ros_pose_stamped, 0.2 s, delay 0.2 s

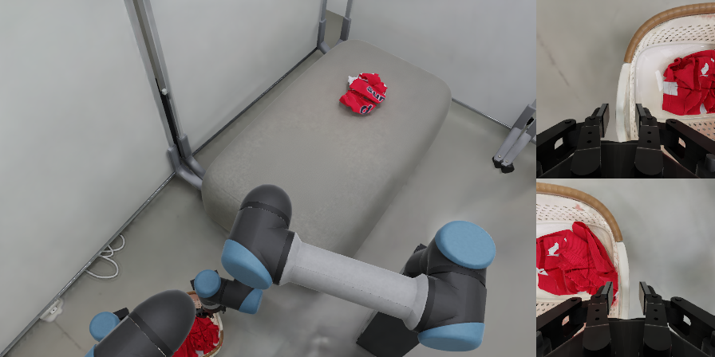R 510 43 174, 0 0 -100, -53 -85 0, 31. L 663 293 176, 0 0 -100, -53 -85 0, 30. Camera 124 305 1677, 30 -45 -84, -83 -56 0
right_pose: {position: {x: 0.5101, y: 0.0429, z: 0.1742}, orientation: {x: 0.962, y: -0.273, z: -0.001, w: 0.002}}
right_gripper: {position: 0.0310}
left_pose: {position: {x: 0.6630, y: 0.2932, z: 0.1758}, orientation: {x: -0.962, y: 0.273, z: 0.002, w: 0.000}}
left_gripper: {position: 0.0304}

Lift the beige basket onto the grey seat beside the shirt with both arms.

right_pose: {position: {x: 0.5100, y: 0.0429, z: 0.1696}, orientation: {x: 0.962, y: -0.273, z: 0.000, w: 0.002}}
right_gripper: {position: 0.0001}
left_pose: {position: {x: 0.6635, y: 0.2930, z: 0.1718}, orientation: {x: -0.962, y: 0.274, z: 0.003, w: 0.000}}
left_gripper: {position: 0.0003}
